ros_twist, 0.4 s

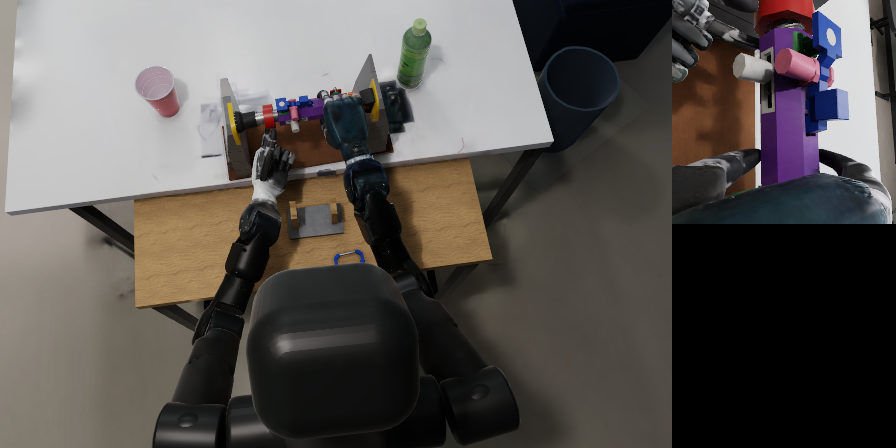R 613 -32 197, 60 51 -62, 71 3 71, 41, tips -20 93 157, -25 154 172, -25 101 110, -42 106 103, -57 111 98. L 596 75 175, 65 -30 69, 75 14 -65, 68, tips 7 82 167, 2 159 184, 26 102 112, 42 102 104, 58 110 101. Camera 7 -12 1219, 32 -2 -95, -11 -99 -1

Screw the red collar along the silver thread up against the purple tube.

right_twist: {linear: {x: 0.000, y: 0.000, z: 0.000}, angular: {x: 0.00, y: 0.00, z: 0.00}}
right_gripper: {position: 0.000}
right_thumb: {thumb_x: 0.000, thumb_y: 0.000, thumb_z: 0.000}
right_index: {index_x: 0.000, index_y: 0.000, index_z: 0.000}
right_middle: {middle_x: 0.000, middle_y: 0.000, middle_z: 0.000}
right_ring: {ring_x: 0.000, ring_y: 0.000, ring_z: 0.000}
right_little: {little_x: 0.000, little_y: 0.000, little_z: 0.000}
left_twist: {linear: {x: -0.009, y: 0.000, z: 0.019}, angular: {x: -0.08, y: 0.75, z: 0.02}}
left_gripper: {position: 0.075}
left_thumb: {thumb_x: 0.000, thumb_y: 0.000, thumb_z: 0.000}
left_index: {index_x: 0.000, index_y: 0.000, index_z: 0.000}
left_middle: {middle_x: 0.000, middle_y: 0.000, middle_z: 0.000}
left_ring: {ring_x: 0.000, ring_y: 0.000, ring_z: 0.000}
left_little: {little_x: 0.000, little_y: 0.000, little_z: 0.000}
